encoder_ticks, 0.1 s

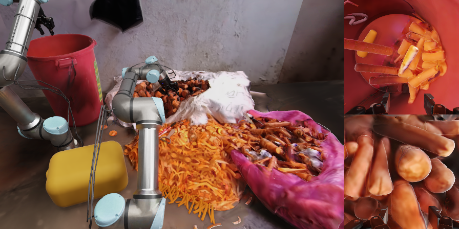R joints -39 -145 -38 -84 62 -168, 744 173 188, 41 -26 -88, 51 -74 45, 64. L joints 132 -105 65 -67 -89 -3, 180 666 614, 20 20 -96, -71 71 0, 56. Camera -88 -784 982, 52 61 -61, 76 -65 0
1599,403,1618,1095,2749,141,64,3547,854,2790,1286,1034,2016,56

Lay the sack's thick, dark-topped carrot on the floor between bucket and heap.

1595,395,1611,1108,2750,136,64,3547,854,2790,1286,1034,2016,56
